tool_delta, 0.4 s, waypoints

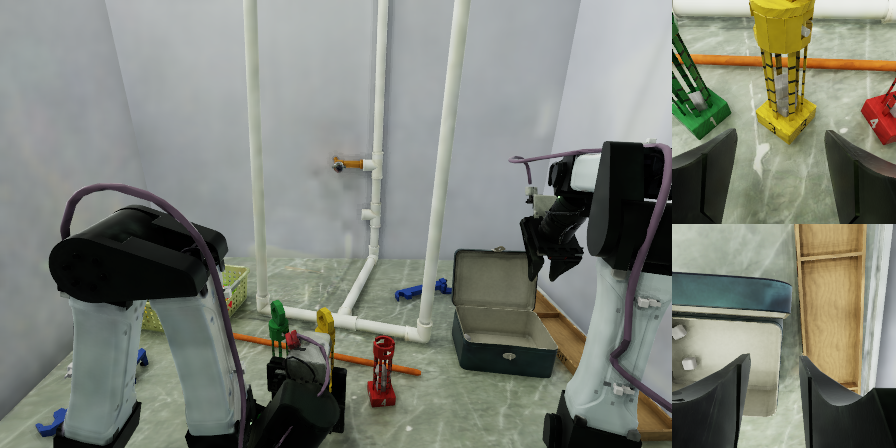R 426 357 678, 5 85 52, 100 -2 -7, 34. L -31 471 485, 20 9 98, 98 1 -20, 64. Camera 520, 0 35 94, 100 0 0

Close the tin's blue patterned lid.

R510505498500502503501 L500500500500500500500
